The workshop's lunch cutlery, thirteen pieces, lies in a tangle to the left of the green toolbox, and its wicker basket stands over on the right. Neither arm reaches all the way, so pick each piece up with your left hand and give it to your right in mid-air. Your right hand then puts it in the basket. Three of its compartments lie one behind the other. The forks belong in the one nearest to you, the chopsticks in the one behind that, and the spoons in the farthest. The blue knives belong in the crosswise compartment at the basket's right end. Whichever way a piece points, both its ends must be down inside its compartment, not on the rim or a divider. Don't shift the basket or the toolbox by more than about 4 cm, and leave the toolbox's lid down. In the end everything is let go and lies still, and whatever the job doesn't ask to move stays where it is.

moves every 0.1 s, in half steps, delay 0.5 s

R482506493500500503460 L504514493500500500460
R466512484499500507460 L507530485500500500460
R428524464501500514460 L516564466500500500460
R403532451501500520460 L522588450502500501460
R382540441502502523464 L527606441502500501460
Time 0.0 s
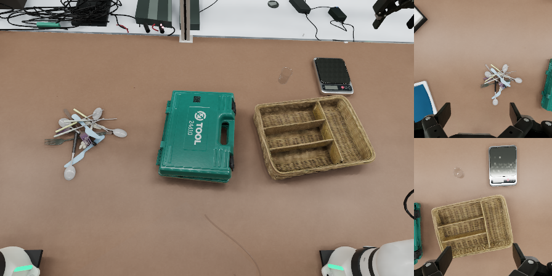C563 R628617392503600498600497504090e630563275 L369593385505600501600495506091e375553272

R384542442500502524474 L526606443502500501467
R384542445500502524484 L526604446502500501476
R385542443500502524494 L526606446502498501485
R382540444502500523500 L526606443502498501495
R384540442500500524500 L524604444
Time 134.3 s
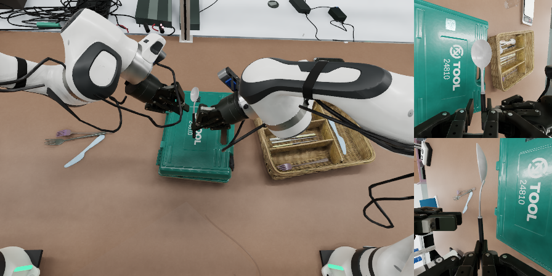C563 R501669343429570498570571502006e611563268 L491661352570571497571430500025e370563293

R607524553479550472493 L378548501517540520500
R606530552479550472493 L378546501519540521500
R603534549479552472493 L380546502517540520500
R602542551479552472493 L378548501517540520500
R603548552479550472493 L375548504517540520500
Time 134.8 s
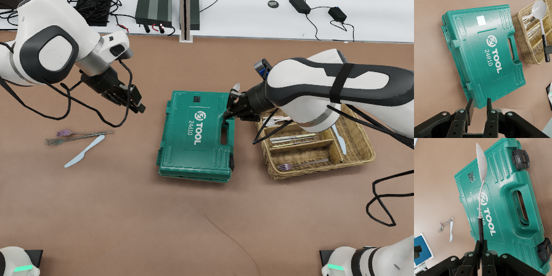C563 R527672356444582509576556466006e618561265 L458666353553584486576446464025e358558282

R597550552479550472493 L377546502519540521500
R594552550479550472493 L378546503519540521500
R581550544481546473493 L380546505519538521500
R571546540483540477493 L375550504519538521500
R546530529489526485493 L391544504517536520500
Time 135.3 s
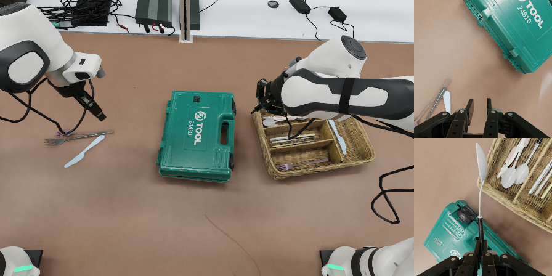C563 R555681369471595512558527424006e620562268 L426679354531594485563468429025e351557276

R530518518494516489493 L404540504515532516500
R510504506498506496493 L435526505509520511500e497500492
L458516503506512508500
L485506503503506503500
L494502500
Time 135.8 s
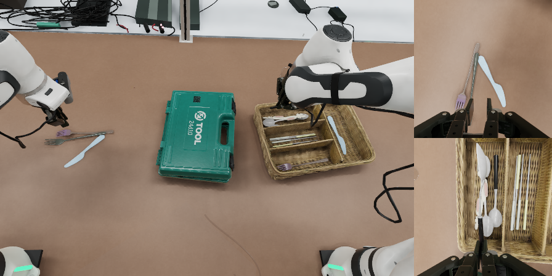C563 R577694380496600502525503403006e616567281 L394691355508599494536491407025e346556269

hold
hold
hold
hold
R498516499500498500493 L514520502502500501490
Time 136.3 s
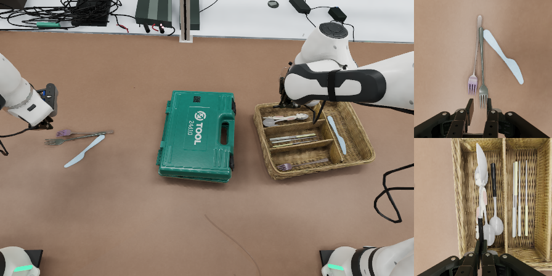C563 R580696382499600500521500402006e615568283 L381696356500600500522500402025e346556267

R498532499500496500493 L527538505502500501490
R498554499 L543572511500498503493
R497562500 L542574515
R499538502 L531568513e510532583
R499526502 L521582510e485548590
R497524500 L512590508
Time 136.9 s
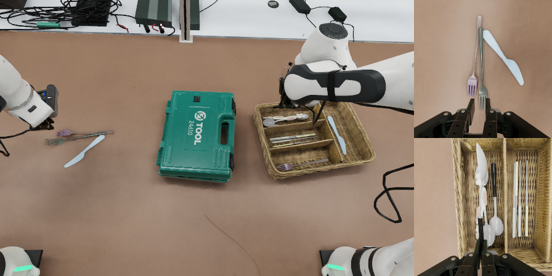C563 R580697382499600500522500402006e614568284 L383698355501600500522500402018e347556269

R498528499 L501566508
R499524502 L494534510
R499506502 L495506506
L502502501
hold
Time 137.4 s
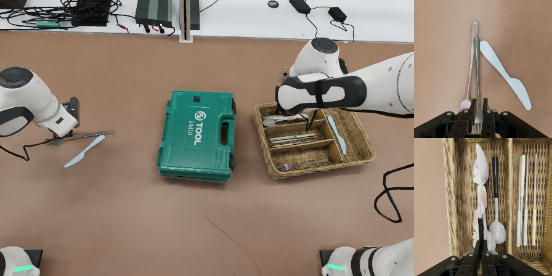C563 R580708381499600500523500403006e611572289 L392718356500600499523499403015e355562288

L496500505
L499498504
L499498504
hold
hold
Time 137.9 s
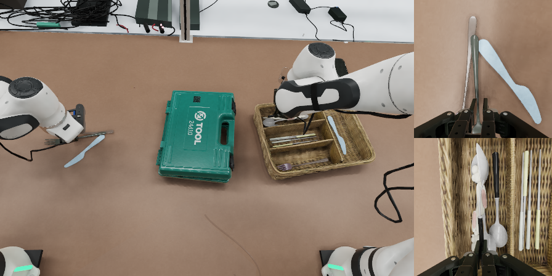C563 R579711381499600500523500403006e610573291 L391723357500600500523500403015e353567295

R500504500 L499504502
R500506500 L500506503
R500508500 L500508503
R502508501 L502510501
R500506503 L500510500
R500506503 L502508501
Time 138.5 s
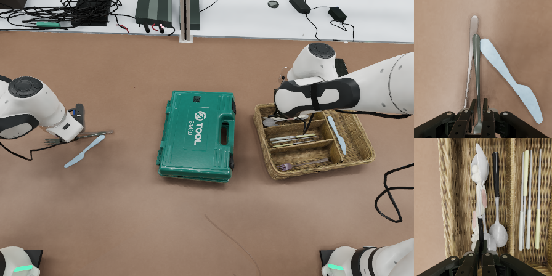C563 R579711381499600500523500403006e610573291 L391722357500600500523500403015e353567296

R499506502 L500506503
R499506502 L499506502
R499504502
hold
hold
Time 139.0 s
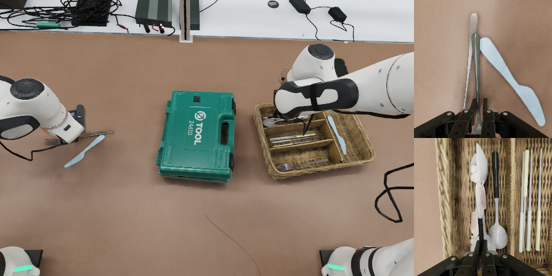C563 R580713381499600500523500403006e610574292 L391724357500600500523500403015e353569297

hold
R502502501501500498514 L502500501500500500486
R502502501501500498510 L502500501500500500486
R500500500500500500510 L501500498500500500489
R501500498 L501500498500500500495
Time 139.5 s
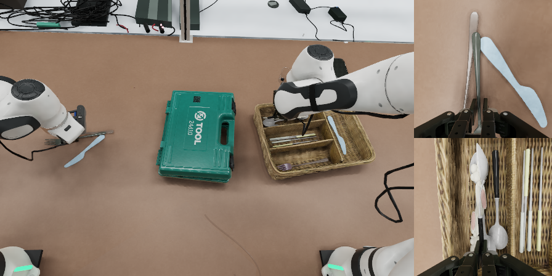C563 R579713381499600500523500403006e610574292 L391725358500600500523500403015e352569298

R501484498 L501480498500500500495
R500470500 L498462499500500500495
R500430497 L496412499
R500406497 L496390499
R501434496 L494416492
